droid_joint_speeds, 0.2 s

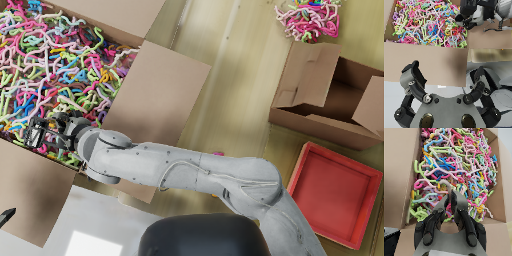R joints -10 -110 -2 -57 -37 12 38, 448 335 233, 49 65 -58, 87 -35 35, 5. L joints 122 -65 -164 -129 -3 -40 -82, 247 455 331, 75 -29 -60, -35 -94 2, 121. Camera 186 4 1259, 22 -1 -98, -2 -100 0

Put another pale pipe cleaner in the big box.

[-0.25, -0.07, -0.16, 0.27, -0.09, -0.02, -0.28, 1.00, 0.00, 0.00, 0.00, 0.00, 0.00, 0.00, 0.00, 0.00]
